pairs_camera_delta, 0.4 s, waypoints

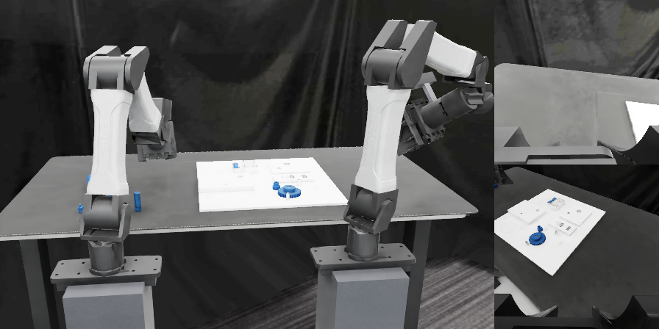R 388 -36 1176, -53 36 77, 76 -21 62, 48. L -260 -17 1388, -24 5 97, 96 -10 25, 53. Camera 496, 0 -95 -32

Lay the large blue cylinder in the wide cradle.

R: position x=+0 y=+0 z=+0 rotation rx=+0.0 ry=+0.0 rz=+0.1 grip=+1 | L: position x=-142 y=+16 z=-64 rotation rx=+2.9 ry=-3.5 rz=+1.5 grip=-1
